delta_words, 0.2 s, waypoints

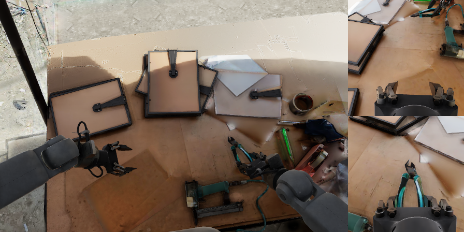R 258 1162 297, -29 83 48, 86 1 51, 57. L -145 1081 273, 62 77 17, 27 0 -96, 70. Camera 1207, 0 93 37, 100 0 0

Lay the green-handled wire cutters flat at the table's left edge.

R left 68 up 12 away 18 tipaway 1 ccw 17 close 33 L right 12 down 4 away 4 tipaway 0 close 1
